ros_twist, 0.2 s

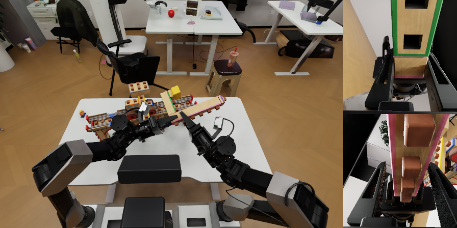R 257 -117 357, 82 53 20, 33 -16 -93, 50. L 252 -86 350, 24 -94 24, -33 15 93, 31. Camera -86 -54 804, 62 -4 -78, -4 -100 1

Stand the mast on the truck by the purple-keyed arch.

right_twist: {linear: {x: 0.002, y: 0.001, z: 0.001}, angular: {x: 0.00, y: 0.00, z: 0.00}}
right_gripper: {position: 0.007}
left_twist: {linear: {x: 0.000, y: 0.000, z: 0.000}, angular: {x: 0.00, y: 0.00, z: 0.00}}
left_gripper: {position: 0.000}
